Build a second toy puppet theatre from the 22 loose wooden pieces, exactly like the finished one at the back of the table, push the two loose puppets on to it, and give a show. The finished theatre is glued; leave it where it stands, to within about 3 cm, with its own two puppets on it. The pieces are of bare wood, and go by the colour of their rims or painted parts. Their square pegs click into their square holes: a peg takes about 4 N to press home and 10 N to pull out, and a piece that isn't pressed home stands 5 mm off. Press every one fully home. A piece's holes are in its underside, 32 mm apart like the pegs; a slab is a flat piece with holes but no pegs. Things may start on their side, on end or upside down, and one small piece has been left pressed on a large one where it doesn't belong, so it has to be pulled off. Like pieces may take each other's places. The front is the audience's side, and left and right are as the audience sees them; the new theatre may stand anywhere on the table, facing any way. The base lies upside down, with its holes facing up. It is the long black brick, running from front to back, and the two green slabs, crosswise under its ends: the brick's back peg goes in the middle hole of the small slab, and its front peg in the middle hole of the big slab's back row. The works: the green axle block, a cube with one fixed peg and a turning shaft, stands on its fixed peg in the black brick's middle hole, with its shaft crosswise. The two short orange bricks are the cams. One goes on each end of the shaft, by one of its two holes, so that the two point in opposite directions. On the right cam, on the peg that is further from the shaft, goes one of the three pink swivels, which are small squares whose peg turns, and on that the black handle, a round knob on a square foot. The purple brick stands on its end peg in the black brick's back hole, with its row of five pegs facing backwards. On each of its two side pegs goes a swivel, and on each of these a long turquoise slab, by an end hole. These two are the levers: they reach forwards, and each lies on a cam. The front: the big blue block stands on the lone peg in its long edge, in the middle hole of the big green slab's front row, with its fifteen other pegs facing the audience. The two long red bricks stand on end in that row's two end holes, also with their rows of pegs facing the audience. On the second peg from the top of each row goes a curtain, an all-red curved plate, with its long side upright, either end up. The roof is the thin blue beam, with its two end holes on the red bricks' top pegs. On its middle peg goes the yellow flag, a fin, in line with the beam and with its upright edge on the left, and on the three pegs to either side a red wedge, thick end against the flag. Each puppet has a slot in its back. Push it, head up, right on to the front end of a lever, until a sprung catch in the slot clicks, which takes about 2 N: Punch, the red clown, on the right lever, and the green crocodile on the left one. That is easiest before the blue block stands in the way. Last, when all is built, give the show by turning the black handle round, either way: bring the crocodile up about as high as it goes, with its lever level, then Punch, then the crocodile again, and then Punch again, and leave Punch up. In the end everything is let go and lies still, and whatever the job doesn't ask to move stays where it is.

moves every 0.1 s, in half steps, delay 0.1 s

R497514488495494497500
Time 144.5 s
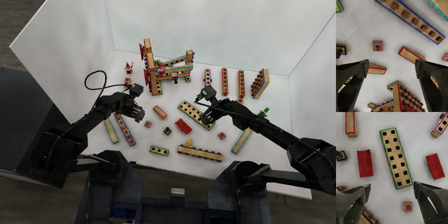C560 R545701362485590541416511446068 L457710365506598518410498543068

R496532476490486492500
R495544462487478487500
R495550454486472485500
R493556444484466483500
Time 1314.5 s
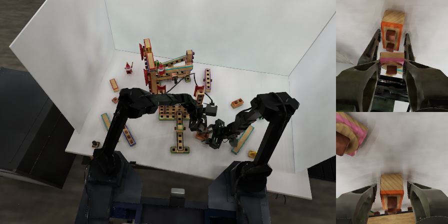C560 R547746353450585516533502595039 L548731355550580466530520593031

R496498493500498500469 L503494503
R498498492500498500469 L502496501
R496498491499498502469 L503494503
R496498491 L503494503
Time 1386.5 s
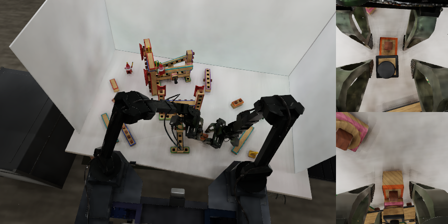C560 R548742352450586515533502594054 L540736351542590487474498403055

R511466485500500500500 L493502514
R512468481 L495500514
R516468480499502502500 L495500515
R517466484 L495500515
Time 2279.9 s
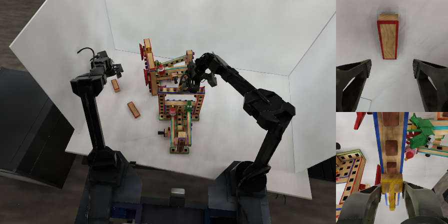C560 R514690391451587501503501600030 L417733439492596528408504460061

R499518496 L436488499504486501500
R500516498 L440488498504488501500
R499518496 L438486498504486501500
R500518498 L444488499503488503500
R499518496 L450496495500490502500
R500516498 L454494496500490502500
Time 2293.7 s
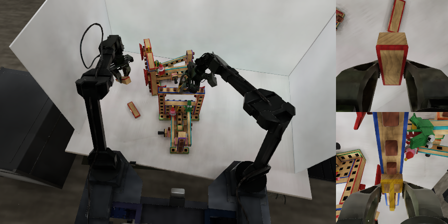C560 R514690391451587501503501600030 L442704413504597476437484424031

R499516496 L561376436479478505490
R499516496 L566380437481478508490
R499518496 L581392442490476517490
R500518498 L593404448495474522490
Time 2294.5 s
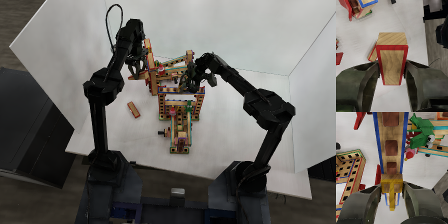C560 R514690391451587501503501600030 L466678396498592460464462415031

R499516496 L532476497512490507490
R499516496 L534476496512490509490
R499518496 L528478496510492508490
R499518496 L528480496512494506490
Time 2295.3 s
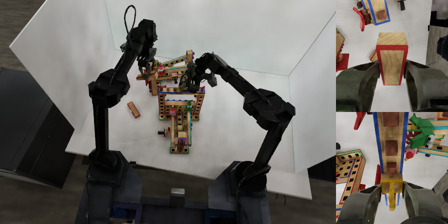C560 R514690391451587501503501600030 L476677395493594467478467408031

R499518496 L534480496514490505490
R499518496 L533482499513492503490
R499518496 L532480497513492503490
R499518496 L532482497513492503490
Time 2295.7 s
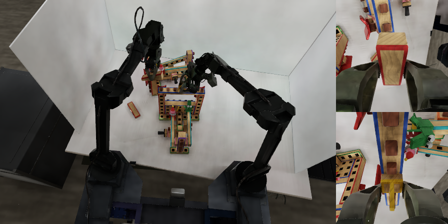C560 R514690391451587501503501600030 L482677395491596472484471406031

R497516497 L534484494513492501490
R499518496 L531482493513492501490
R499518496 L529482493513492501490
R501518498 L527480494513494501490
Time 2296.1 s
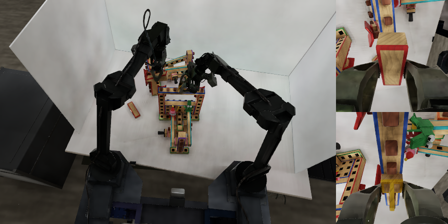C560 R514690391451587501503501600030 L487677394491597476490475404031

R499516496 L523482495511494502490
R499516496 L521482495510494500490
R499518496 L521480495510496500490
R499518496 L516478496508496500490
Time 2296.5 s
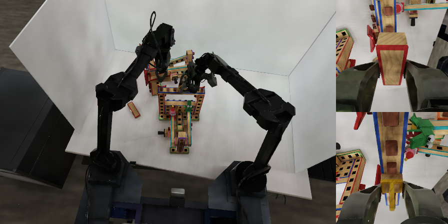C560 R514690391451587501503501600030 L491677393490597479494478403031

R501518496 L511486495506498499490
R497516497 L509492496506500499490
R500518498 L503496497506498499490
R499518494 L503498493
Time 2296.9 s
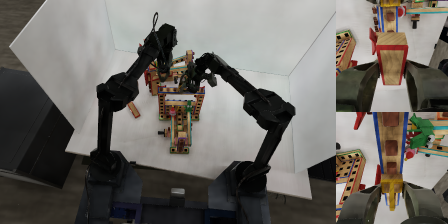C560 R514690391451587501503501600030 L493677393490598481495481402031

R499516496 L504496493
R500518498 L503496493
R499518496 L504496491
R501518498 L503498493504498501490
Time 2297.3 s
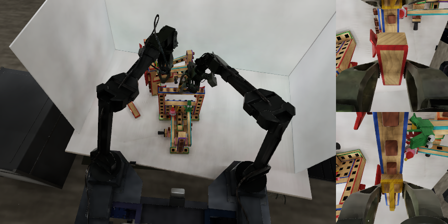C560 R514690391451587501503501600030 L494679393490598482495481402031

R499518496 L503498493
R499518496 L504498493
R499516496 L504496493
R501518496 L502498491
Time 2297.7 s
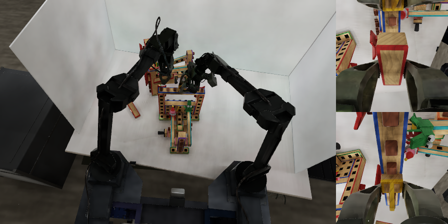C560 R514690391451587501503501600030 L494680393490598483496482402031

R499518496 L503496493
R499514496 L500494492
R499518496 L501490494
R500518498 L499488494
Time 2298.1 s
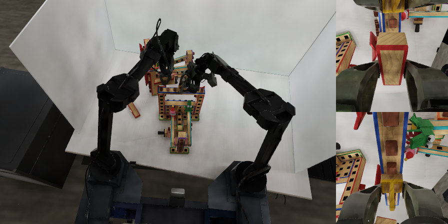C560 R514690391451587501503501600030 L495682393490598483496482402031

R500518498 L501488494
R499518496 L501488494
R499518496 L501486494
R499518496 L501486494
R499518496 L501488494
R500518498 L499490494
R499518496 L499488494
R499518496 L501486494
R499518496 L499488494
R499516496 L501488494
R501518496 L501488494
R499516496 L499484494
R499518496 L499486496
R497514497 L501486494
R499516496 L501488494
R499516496 L499488494
R497520495 L501486494
R499518496 L501486494
R501518496 L501488494
R499518496 L501486494
R499518494 L499492494
R499518496 L499492496
R499516496 L499494496
R499516496 L499494496
R499518496 L501494496
R499516496 L503500495
R499516496 L505502497
R499516496 L507504494
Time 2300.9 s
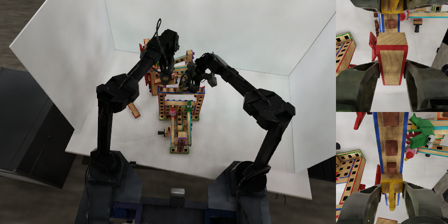C560 R514690391451587501503501600030 L495681392490598483496483402031

R499516496 L507504496
R499514496 L505506495
R501518498 L505506497500500502490
R497516497 L505508497
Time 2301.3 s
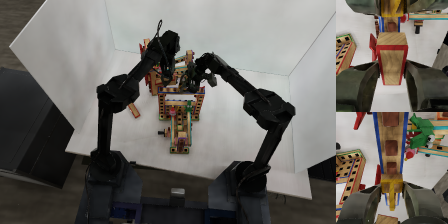C560 R514690391451587501503501600030 L496682392490598484496483401031

R501518498 L505512497
R499516496 L505514497
R497516495 L503516497
R499518496 L504514499
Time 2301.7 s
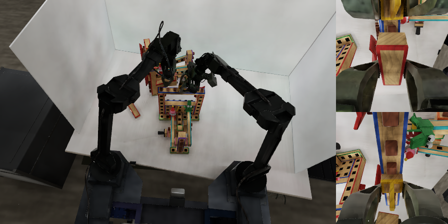C560 R513690391451587501503501600030 L497683392490598485496484401031

R499518496 L503516497
R497516497 L501516496
R499518496 L500516498
R499516496 L500518498
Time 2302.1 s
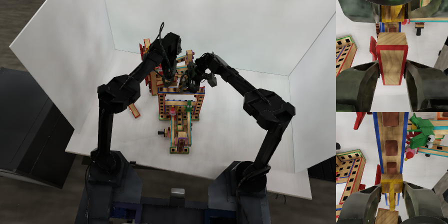C560 R513690391451587501503501600030 L497684392490598485496484401031

R499516496 L501514496
R501518496 L499516496
R501516498 L499518496
R501518496 L503516497
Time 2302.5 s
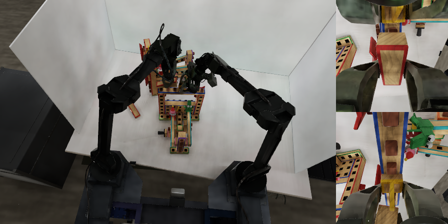C560 R513690391451587501503501600030 L497686392490598485496484401031

R501516498 L500514498
R500516498 L499514496
R499518496 L500514498
R499518496 L500516498
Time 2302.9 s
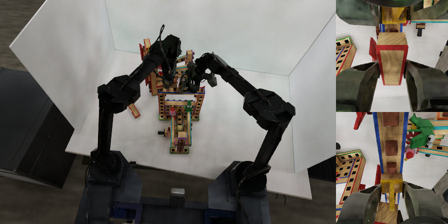C560 R513690391451587501503501600030 L497687392490598485496484401031

R501518496 L501518496
R499518496 L500516498
R497516497 L501514498
R499516496 L500516498
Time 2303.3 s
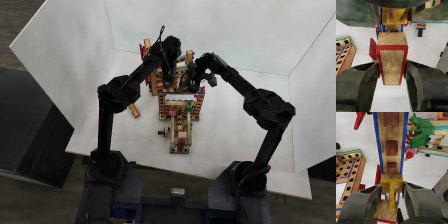C560 R513690391451587501503501600030 L497688392490598485496484401031

R499518496 L500516498
R499518496 L500516498
R499516496 L500500500500500500490
R499518496 L500500500
R499518494 L498498500
R499518496 L498496500
R499516496 L500494500
R499516496 L500494500
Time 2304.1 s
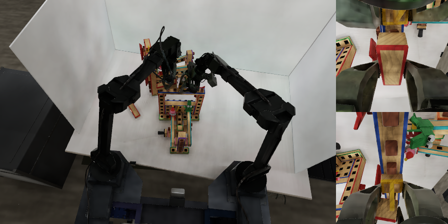C560 R513690391451587501503501600030 L497688392490598485496484401031

R499518494 L500496502
R500518498 L500506500498500500490
R499516496 L501516498496504501490
R499518496 L505514497
R499518496 L515512486
R499516496 L519512485
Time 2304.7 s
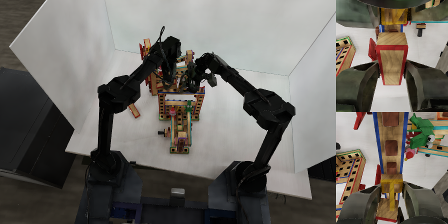C560 R513690391451587501503501600030 L497688392490598484496484401031

R499518496 L523510482
R499516496 L526508478496504499490
R500518498 L533510474493506497490
R500518498 L535508473494506499490
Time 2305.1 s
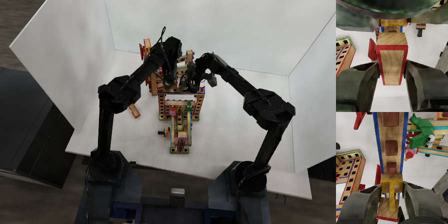C560 R513690391451587500503501600030 L498688391489598485496484401031

R500518498 L536508471494506499490
R500518498 L530508479498506500490
R500516498 L528506479502506501490
R499518496 L528506479505506505490
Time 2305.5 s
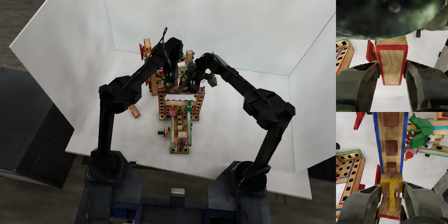C560 R514690391451587500503501600030 L499689390488598484496484401031

R500518498 L525504482510506506490
R497516497 L525504482510506506490
R501518498 L523506484512506507490
R500516498 L520504487512506507490
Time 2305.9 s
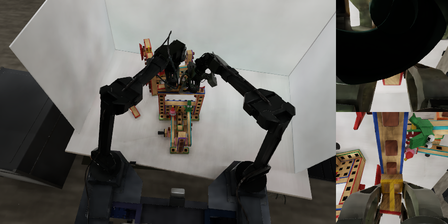C560 R514690391451587500503501600030 L499689390482598490497489401031

R499518496 L517502486512506507490
R500518498 L514504489508504506490
R499518496 L514502491505502505490
R500516498 L511504493505500503490
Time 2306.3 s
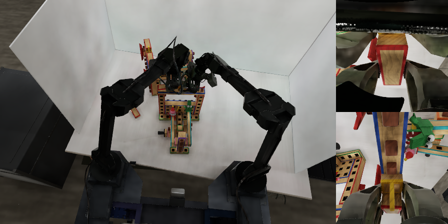C560 R514690391451587500503501600030 L499690390477597496498495400031

R500518498 L511508493503498503490
R499518496 L509510496503498503490
R500518498 L507510496503496505490
R500518498 L507510496503500503490
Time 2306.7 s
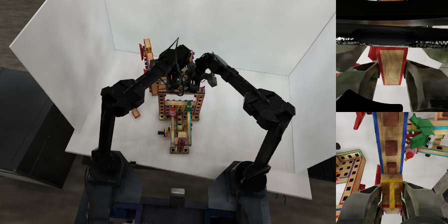C560 R514690391451587501503501600030 L499690390475597498499498400031

R501516498 L505504497504504501490
R499516496 L507504494502508501490
R499516496 L505504495502510501490
R501516498 L503504495502512501490
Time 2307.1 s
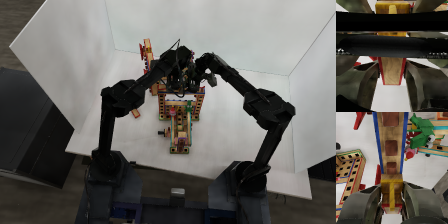C560 R514690391451587501503501600030 L499690390473596500498500400031

R499514496 L501504496500514502490
R501518494 L503506495499508502490
R499516496 L503508497498504500490
R499518496 L502508500498500500490
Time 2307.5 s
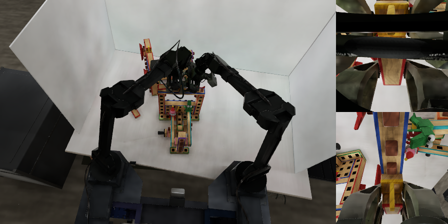C560 R514690391451587501503501600030 L499690391473596502496501400031

R500516498 L504514501497498503490
R499516496 L504512499
R499518496 L504514501
R499518496 L502512500
R499518494 L504512501
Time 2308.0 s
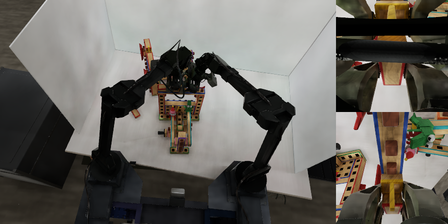C560 R514690391451587501503501600030 L499690391473596502497501400031

R499514494 L504510501
R499518496 L504510501
R499518496 L504512501
R499518496 L504512501
R499518496 L504512501
R501516498 L504510499
R499516496 L502514500
R501516496 L502510500
R499516496 L502512500
R501518494 L502512500
R499516496 L504510499
R499518496 L502510500
R499518496 L504510499
R499518496 L502510500
R499516494 L502510500
R501520496 L502512500
R499516496 L502512500
R499516494 L502512501
R501520496 L502512500
R499516496 L502512501
R499516496 L504512499
R499516494 L502510501
R499516494 L504512499
R501518496 L502510500
R499516496 L502512500
R499518496 L502510500
R499518494 L502510500
R501516496 L504510501
R499518494 L504510499
R501518496 L502508501500500500490
R505518497 L503506503
R505520495495502497490 L503500503
R506516499 L505500503
R506516499 L503498503501500498490
R508518500 L501496506
R506516499 L501494506
R506512501498502499490 L501490506
R506510501 L500486508504500499490
R508512500 L500486508
R506510499 L499480513506500499490
R506508501 L496484511
R507508503 L498486511506500499490
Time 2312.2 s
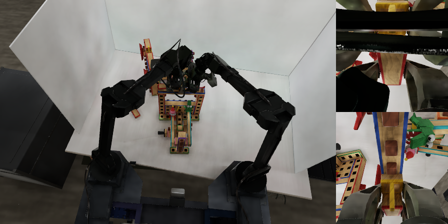C560 R514690391451587501504501600030 L499689391472596502497501400031

R506510501 L498488509
R506508501 L498488509
R504510501 L498488511
R506510501 L498486509
R508512500 L500488508
R506510501 L496490509
R504510501 L498486511
R506510501 L496488511
R507510503 L498490509
R506510501 L498488511
R506510501 L498488511
R504508501 L498488511
R506510501 L498488509
R506510501 L496490509
R506510501 L500488508
R506508501 L498488509
R506510501 L498490509
R506508501 L500488510
R506512501 L498488511
R506510501 L498490509
R506510501 L498486509
R506510501 L498488509
R504506501 L498488511
R506510499 L499500506502500500490
R506510501 L499512504500500500490
R506510501 L499520502496500501490
R506510501 L496522501
R506512499 L498530500495498503490
R504508501 L499536496495500503490
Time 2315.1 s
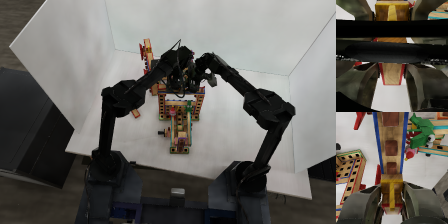C560 R514690391451587501504501600030 L499690391472596501497500400031

R506510501 L501538496492500502490
R506510501 L502544491490500502490
R507508503 L500548492491500504490
R504508501 L502552491491500504490
